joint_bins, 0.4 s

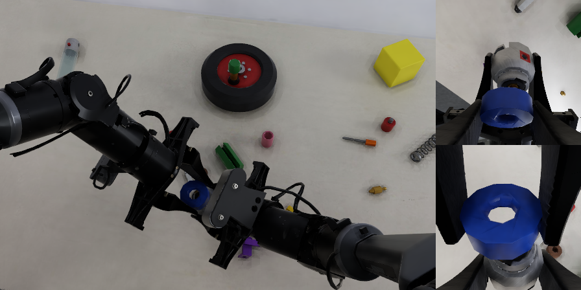R joints 38 103 -30 -42 -40 6, 258 -10 76, 32 76 -57, 94 -29 15, 44. L joints -28 100 -60 -47 49 -68, 247 6 136, -6 -59 -80, 94 -31 16, 41. Camera 10 -61 722, 48 7 -87, 14 -99 0

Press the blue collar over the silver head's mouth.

128 128 128 128 128 128 0 128 129 128 127 127 128 0
